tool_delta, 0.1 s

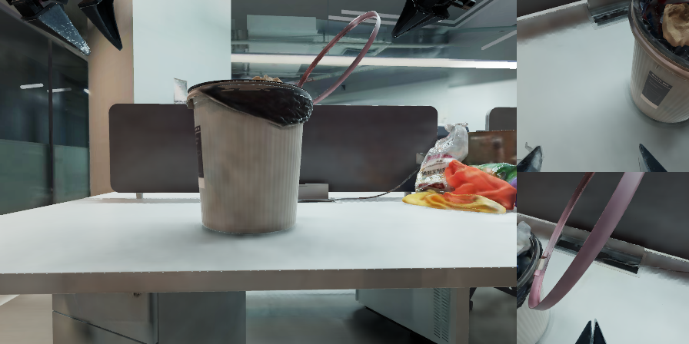R 254 -244 507, -35 37 86, 93 2 37, 0. L -247 -187 431, 23 60 76, 96 0 -29, 60. Camera 122, 0 2 100, 100 0 0

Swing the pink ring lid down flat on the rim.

R508522504501504499500 L500500500500500500502
